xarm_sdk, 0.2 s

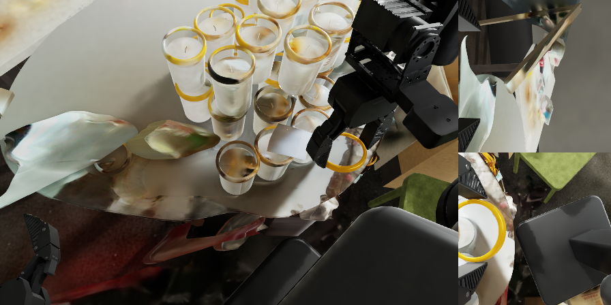R 183 -268 152, -18 7 -98, 35 94 1, 86. L 479 237 173, 95 -15 -27, -16 -99 -1, 108. Camera 159 35 686, 29 -28 -92, -70 -72 0
right.set_servo_cartesian([183.3, -268.4, 151.9, 179.7, -11.2, 159.4])
right.set_gripper_position(675)
left.set_servo_cartesian([479.0, 236.9, 173.0, -177.1, -74.3, -11.7])
left.set_gripper_position(850)

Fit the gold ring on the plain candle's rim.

right.set_servo_cartesian([186.3, -283.2, 151.7, 179.8, -10.4, 159.3])
right.set_gripper_position(591)
